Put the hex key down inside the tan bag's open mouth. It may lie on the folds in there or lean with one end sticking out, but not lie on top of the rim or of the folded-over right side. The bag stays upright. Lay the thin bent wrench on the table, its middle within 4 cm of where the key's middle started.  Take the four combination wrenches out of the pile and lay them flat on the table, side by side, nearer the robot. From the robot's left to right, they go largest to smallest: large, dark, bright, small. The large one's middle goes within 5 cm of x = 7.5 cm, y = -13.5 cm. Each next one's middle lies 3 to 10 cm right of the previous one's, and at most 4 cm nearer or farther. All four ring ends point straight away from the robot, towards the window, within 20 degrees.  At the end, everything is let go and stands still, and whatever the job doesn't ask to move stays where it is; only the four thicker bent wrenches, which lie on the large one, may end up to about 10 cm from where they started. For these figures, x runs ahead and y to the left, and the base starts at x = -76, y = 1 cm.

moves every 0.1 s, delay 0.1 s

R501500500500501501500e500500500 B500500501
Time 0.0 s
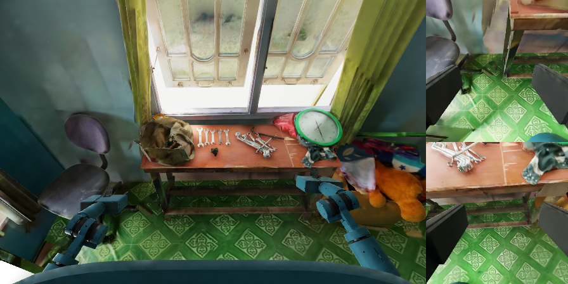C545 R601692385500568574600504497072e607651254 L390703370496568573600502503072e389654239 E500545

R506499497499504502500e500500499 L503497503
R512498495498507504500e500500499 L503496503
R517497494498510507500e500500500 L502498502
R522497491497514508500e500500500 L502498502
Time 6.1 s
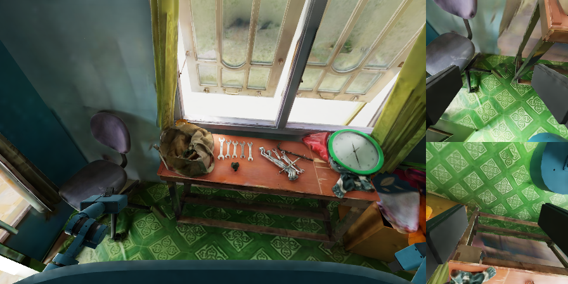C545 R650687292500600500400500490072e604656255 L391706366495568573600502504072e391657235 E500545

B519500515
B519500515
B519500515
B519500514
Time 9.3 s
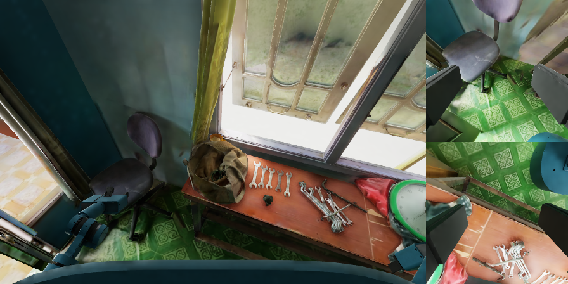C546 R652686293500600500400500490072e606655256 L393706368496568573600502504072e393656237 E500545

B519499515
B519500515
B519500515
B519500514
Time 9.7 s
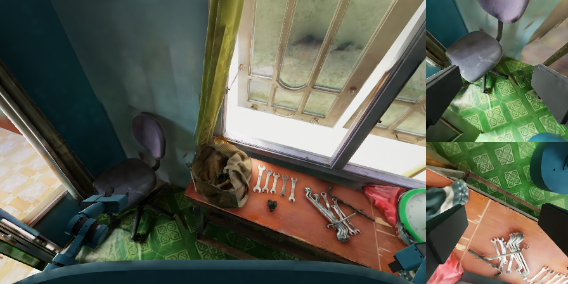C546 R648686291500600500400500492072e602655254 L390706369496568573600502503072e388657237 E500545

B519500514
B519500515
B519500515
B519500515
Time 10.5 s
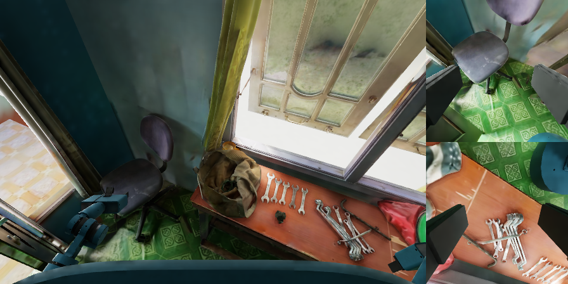C545 R651685293500600500400500491072e605654256 L392704369496568573600502503072e391655238 E500545

B519500515
B519499515
B519499515
B519499515
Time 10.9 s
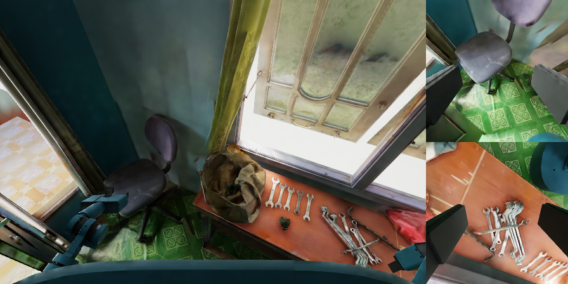C545 R651685292500600500400500491072e604654255 L392705369496568573600502503072e391655238 E500545

B519500514
B519500514
B519500514
B520500515
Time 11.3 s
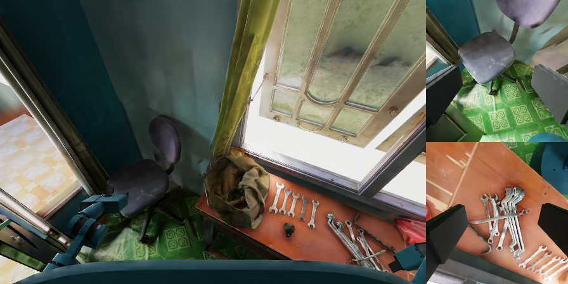C545 R649686296500600500400500491072e603655259 L391705372496568573600502503072e390656240 E500545

B520500515
B520500515
B519500515
B514500511
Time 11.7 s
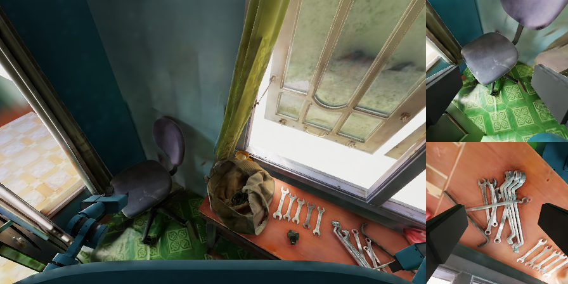C546 R650688292500600500401500490072e605657254 L391708365495568573600502504072e391658234 E500545

B509500507
hold
hold
hold
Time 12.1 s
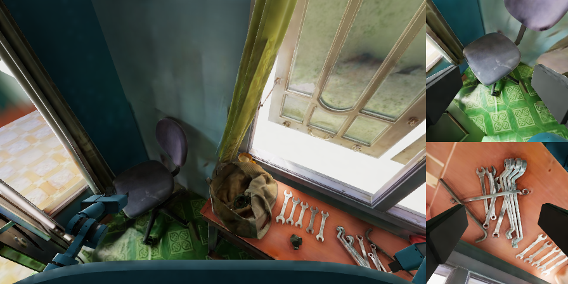C545 R649682294500600500400500491072e603651256 L390701370496568573600502503072e389652238 E499545

hold
E335526
E335526
E377511
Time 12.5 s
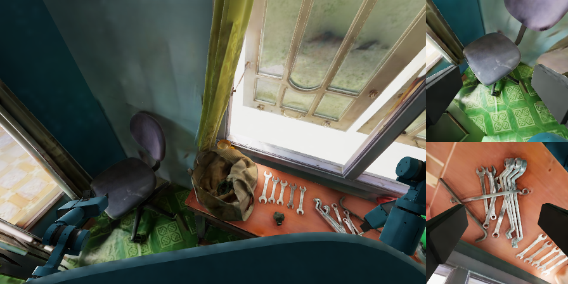C549 R642687313500600500403500476072e602656269 L375707349485568572598502518072e393657219 E489548

E448501
E489500
hold
hold
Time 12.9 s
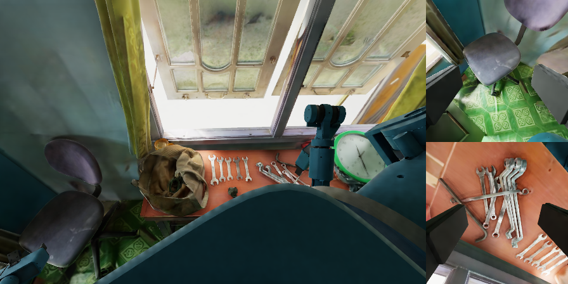C551 R595684364500600500421500438072e577653307 L337704287457568559582502557072e407654176 E467550

R501506505500497500500
R502511511500493500500
R504519519500488500486
R506526526500484499486
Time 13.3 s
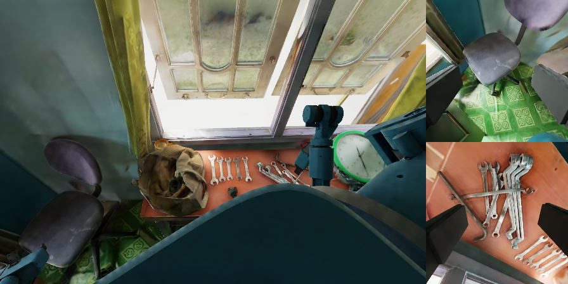C551 R596687367500600500426500432068e579653308 L337704287457568559582502557072e407654176 E467550

R509533531500481499482
R509537536500478500487
R508532531500481499486
R508527526500484499491
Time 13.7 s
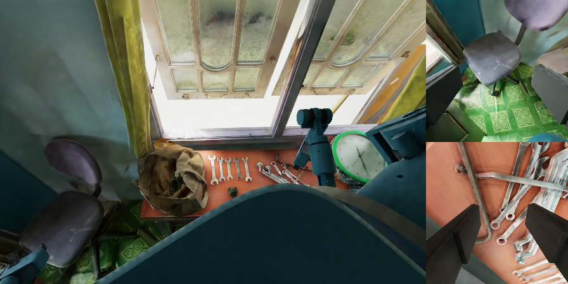C551 R599702381500600501449501414043e587652311 L337704287457568559582502557072e407654176 E467550

R505519518500489500493
R504512512500493500500
R502505506500497500500
hold
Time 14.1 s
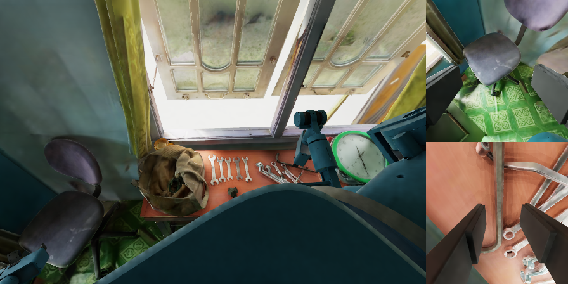C551 R601709388501600500463501407034e592650315 L337704287457568559582502557072e407654176 E467550

hold
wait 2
R497507502499499500500
R495515504
R496517502
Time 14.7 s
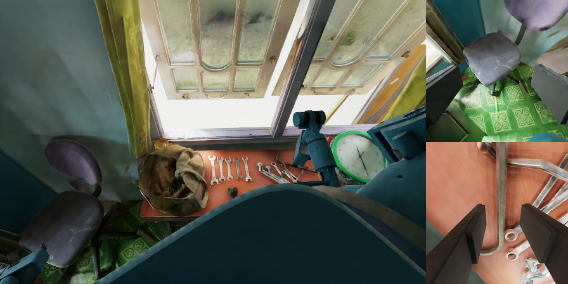C551 R600711389500600500463500407034e592650315 L337704287457568559582502557072e407654176 E467550

R498517500
R500513499
R500508499
R500503500500500500466
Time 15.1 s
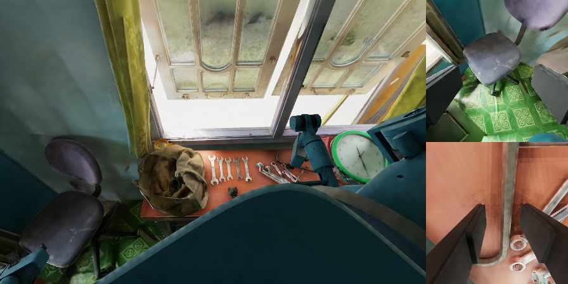C551 R599717390500600500464500407034e591650316 L337704287457568559582502557072e407654176 E467550

R500501500500500500466
R500500500500500500479
R500500500500500500490
R500500500500500500490
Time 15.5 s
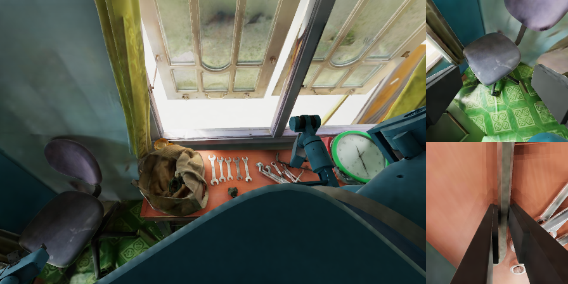C551 R599717390500600500464500407011e591650315 L337704287457568559582502557072e407654176 E467550

R500500500500500500490
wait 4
R501491501
R501481501
R496472502500499500490
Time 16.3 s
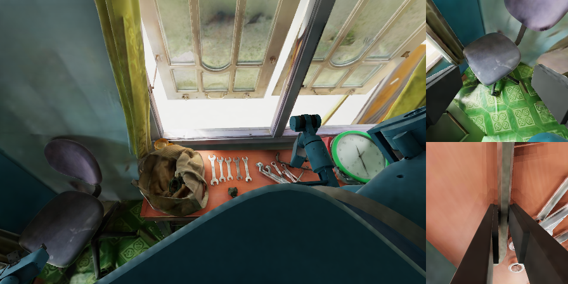C551 R599715389500600500464500407011e591650316 L337704287457568559582502557072e407654176 E467550

R491467501500498500490
R474468496501493500490
R458471491501488500490
R447472488500485500490
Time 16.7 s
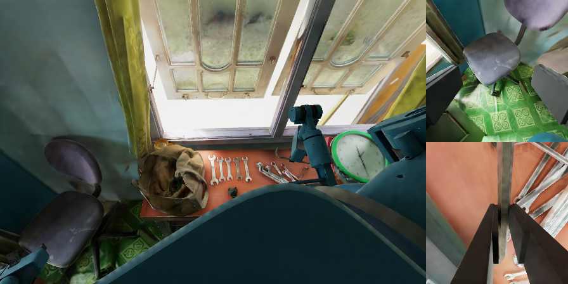C551 R592702388501600500470500404011e587650317 L337704287457568559582502557072e407654176 E467550

R444470487500484500490
R442471486500484501490
R441473487500484501490
R439476488501484500490
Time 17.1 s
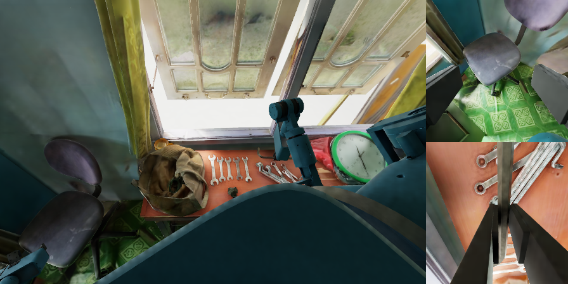C551 R568690382500600499494499400011e576649317 L337704287457568559582502557072e407654176 E467550

R438479489501484500490
R437484489502481502490
R435486490504478504490
R435491491504478504490
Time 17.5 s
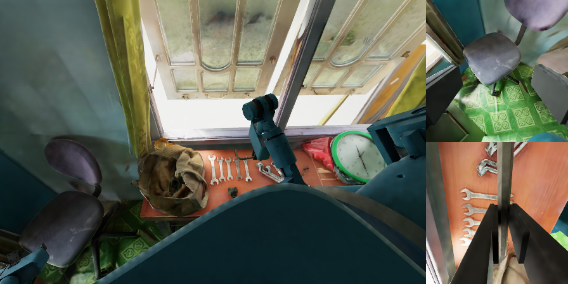C551 R542682377499600502521502402011e563647317 L337704287457568559582502557072e408654176 E467550

R435493492504478503490
R436495492504479503490
R435497491504479504490e487493504
R434497492504478504490e490492508
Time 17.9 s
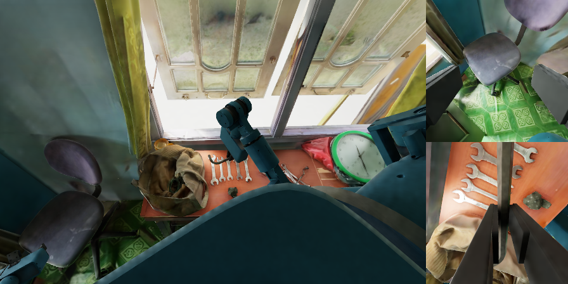C551 R514679373492599506551510415011e553645315 L337704287457568559582502557072e408654176 E467550

R437498493505479503490
R435497493505479503490
R435497492504478503490
R435497493504479503490e483483518
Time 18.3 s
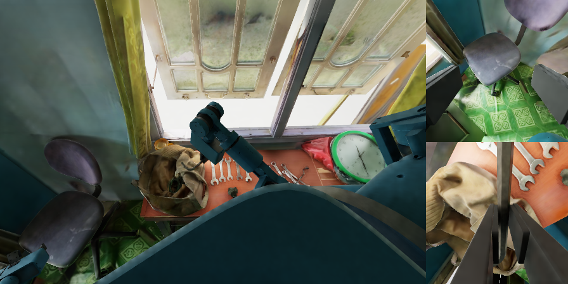C551 R486678370484598509575518436011e545640318 L337704287457568559582502557072e408654176 E467550

R435497493504479503490e483481521
R438500496504482502490
R438503496503486502490
R446505496502493501490
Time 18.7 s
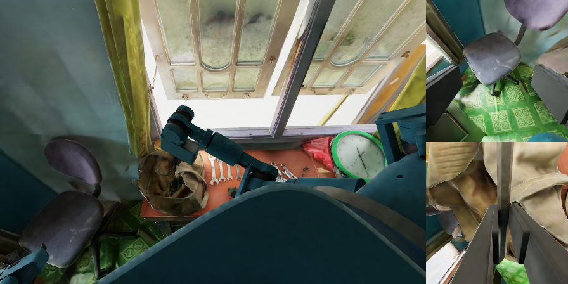C551 R458679367477597509589524461011e536632324 L337704287457568559582502557072e408654176 E467550

R457507498e477475511
R468506498e485479514
R481504502
R491502501
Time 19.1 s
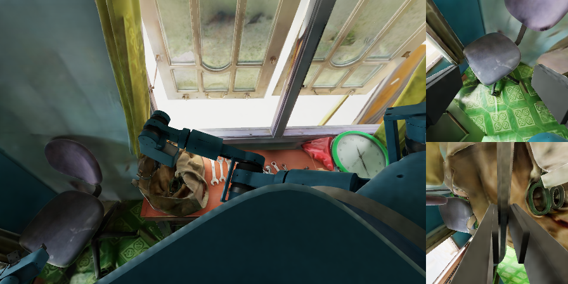C551 R441682366476597509590525465011e526623328 L337704287457568559582502557072e408654176 E467550

R497499500
hold
hold
R501506497
R503512495
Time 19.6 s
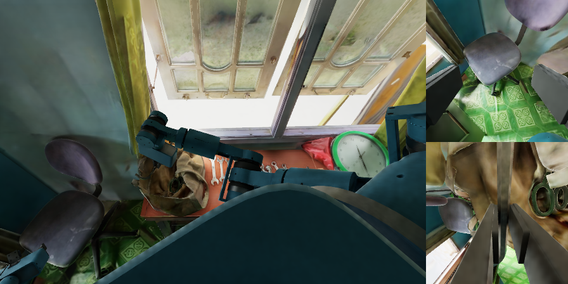C551 R440682366477597509590525465011e525622328 L337704287457568559582502557072e408654176 E467550

R505521493
R506527492500501501490e514511500
R504529494e513507503
R504529500
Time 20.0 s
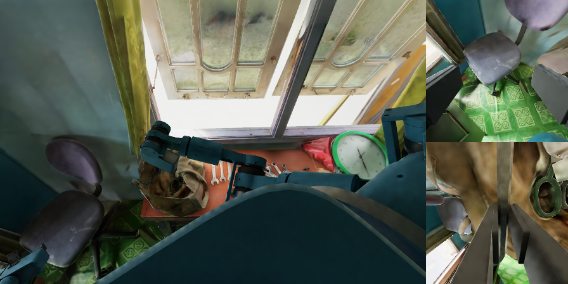C551 R441691363475596510590527464011e528625326 L337704287457568559582502557072e408654176 E467550

R502521501
R501514499
R500510499
R500509500e502497508
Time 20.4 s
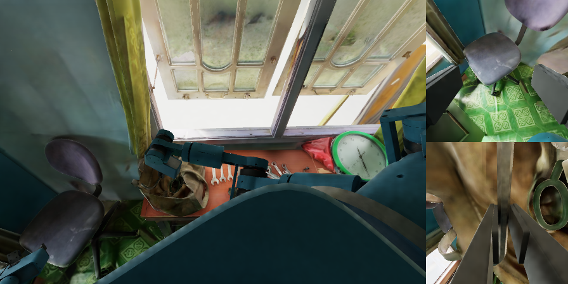C551 R442699364476596510589526464011e530626326 L337704287457568559582502557072e408654176 E467550

R500505500500499499520e503496509
R502502501501499499520
R500499500501500500515
hold
